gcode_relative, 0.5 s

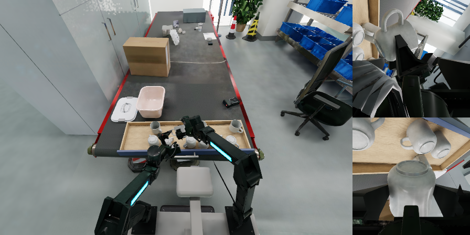R 436 44 206, 47 56 -68, -49 81 32, 73. L 364 98 257, 87 -47 -15, 31 27 91, 88. Camera -66 53 959, 64 3 -77, 1 -100 -3

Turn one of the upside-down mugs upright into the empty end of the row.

T1 G91 G1 X-2.1 Y16.2 Z0.7 A-18.2 B-32.9 C35.6 S31.6
T2 G91 G1 X23.1 Y28.6 Z2.9 A-26.6 B21.6 C-10.8 S88.0
